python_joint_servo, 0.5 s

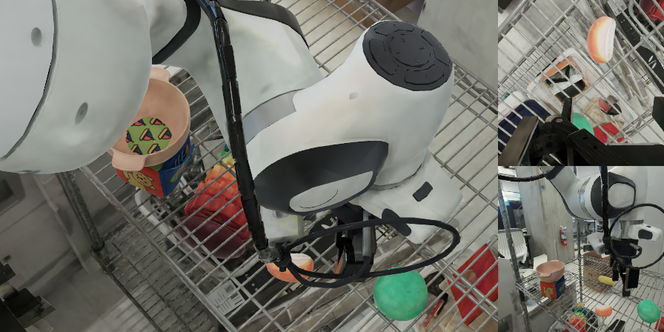R joints 5 44 -16 -94 18 135 22, 676 -99 101, -1 3 -100, 66 75 2, 79. Camera 374 -280 842, 33 38 -86, 75 -66 0
arm.servo_j([0.087, 0.777, -0.277, -1.640, 0.316, 2.365, 0.378])
arm.gripper.move(0.079)

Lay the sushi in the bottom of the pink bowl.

arm.servo_j([0.192, 0.669, -0.301, -1.872, 0.301, 2.500, 0.441])
arm.gripper.move(0.078)
